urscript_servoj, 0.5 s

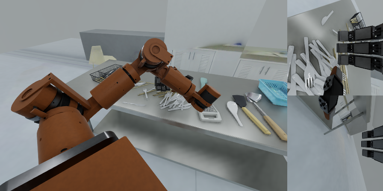R joints 109 -81 -140 -45 -98 95 148, 501 -437 -225, 58 13 -80, -15 99 5, 114, tips -129 -30 147, -227 -162 111, -203 -195 109, -176 -221 96. L joints -27 94 -133 72 -56 -121 72, 623 502 69, -4 7 -100, -47 88 8, 16, tips -134 68 121, -114 86 116, -89 110 116, -65 134 106. Torso joints 385. Base. Head 53 35. Camera 58 44 513, 50 65 -57, 80 -60 0
servoj([1.9001, -1.4055, -2.4496, -0.7932, -1.7164, 1.6508, 2.5804]) # right
rq_move(0) # right
set_thumb([-0.129, -0.030, 0.147]) # right
set_index([-0.227, -0.162, 0.111]) # right
set_middle([-0.203, -0.195, 0.109]) # right
set_ring([-0.176, -0.221, 0.096]) # right
servoj([-0.4796, 1.6331, -2.3150, 1.2546, -0.9803, -2.1164, 1.2619]) # left
rq_move(222) # left
set_thumb([-0.134, 0.068, 0.121]) # left
set_index([-0.114, 0.086, 0.116]) # left
set_middle([-0.089, 0.110, 0.116]) # left
set_ring([-0.065, 0.134, 0.106]) # left
set_torso([0.385])
set_base([0.000, 0.000, 0.0000])
set_head([0.9231, 0.6053])

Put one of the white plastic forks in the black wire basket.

set_middle([-0.203, -0.194, 0.109]) # right
set_ring([-0.175, -0.220, 0.096]) # right
servoj([-0.4471, 1.5960, -2.1108, 1.1292, -1.2235, -2.1676, 1.2260]) # left
rq_move(223) # left
set_middle([-0.089, 0.111, 0.117]) # left
set_ring([-0.066, 0.135, 0.106]) # left
set_base([0.000, 0.000, -0.0039])
set_head([0.9217, 0.6055])
